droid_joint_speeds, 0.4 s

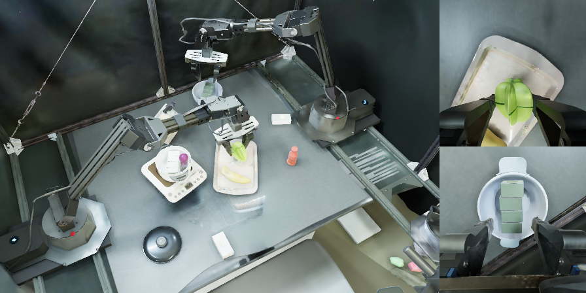R joints -46 23 -9 0 75 84, 330 -139 111, 1 -1 -100, 64 77 0, 48. L joints 4 50 -43 1 79 -87, 29 -103 42, 2 -6 -100, -2 -100 5, 42. Camera -617 302 1005, 55 -29 -78, -46 -89 0

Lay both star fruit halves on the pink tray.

[0.00, 0.00, 0.00, 0.00, 0.00, 0.00, 0.24, 0.00, 0.00, 0.00, 0.00, 0.00, 0.00, 1.00]
